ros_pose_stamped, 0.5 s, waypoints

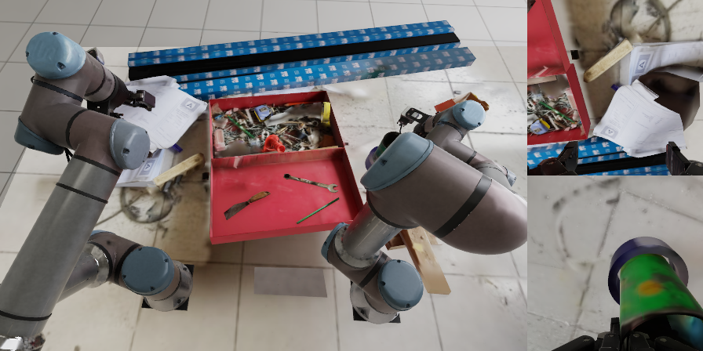R 505 -446 141, 39 11 -91, -33 94 -3, 7. L 371 388 410, 46 2 -89, -1 100 2, 88. Camera -168 24 1023, 50 2 -87, 5 -100 1
right_pose: {position: {x: 0.5051, y: -0.4456, z: 0.1406}, orientation: {x: -0.165, y: 0.964, z: 0.022, w: 0.207}}
right_gripper: {position: 0.0066}
left_pose: {position: {x: 0.3713, y: 0.3880, z: 0.4098}, orientation: {x: -0.002, y: 0.971, z: 0.009, w: 0.237}}
left_gripper: {position: 0.0876}

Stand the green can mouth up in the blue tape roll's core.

right_pose: {position: {x: 0.5056, y: -0.4460, z: 0.1253}, orientation: {x: -0.166, y: 0.964, z: 0.021, w: 0.207}}
right_gripper: {position: 0.0000}
